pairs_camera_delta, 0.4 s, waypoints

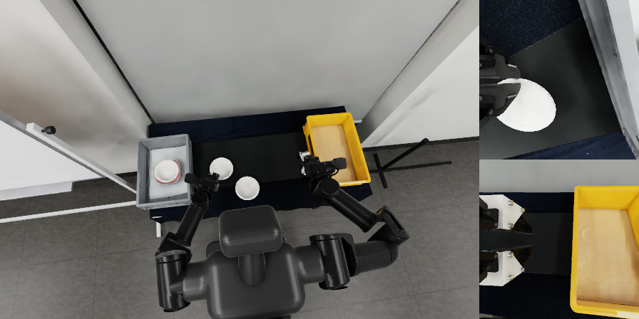R 317 5 1365, -5 -13 99, 14 98 13, 26. L -126 110 1486, 15 -8 99, 26 -96 -12, 8. Camera 1477, -2 -35 -94

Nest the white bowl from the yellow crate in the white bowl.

R: position x=+0 y=+0 z=+0 rotation rx=+0.0 ry=-0.1 rz=+0.0 grip=+1 | L: position x=-21 y=-35 z=-96 rotation rx=+0.2 ry=-0.1 rz=-0.1 grip=-2
